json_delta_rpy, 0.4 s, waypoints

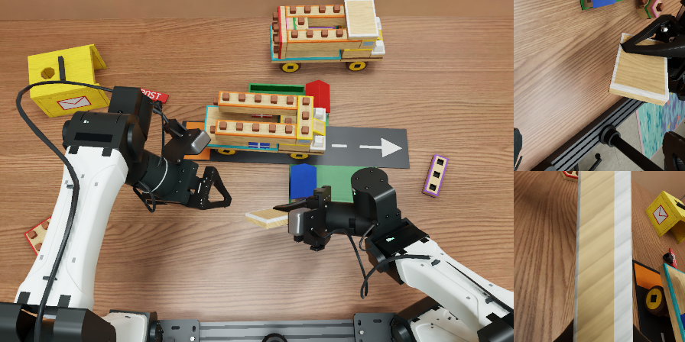R 215 -10 130, 20 91 -36, 87 0 49, 15. L 223 119 212, -12 -62 -77, -26 -74 63, 93. Camera 18 44 908, 34 -2 -94, -3 -100 1

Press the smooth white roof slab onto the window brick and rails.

{"right": {"position": {"x": 11.5, "y": 54.7, "z": 20.0}, "rotation": {"roll": -2.0, "pitch": -10.3, "yaw": 17.2}, "grip": 0.00}, "left": {"position": {"x": -0.7, "y": -0.4, "z": 0.8}, "rotation": {"roll": -0.4, "pitch": -0.2, "yaw": 0.0}}}
